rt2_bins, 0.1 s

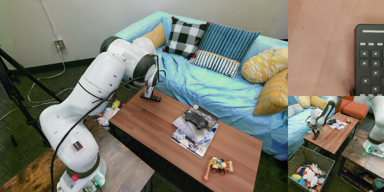R 623 119 500, -1 0 -100, 94 35 -1, 41. Camera -38 -350 1382, 53 43 -73, 63 -78 0

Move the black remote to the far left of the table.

0 128 128 128 128 128 128 255
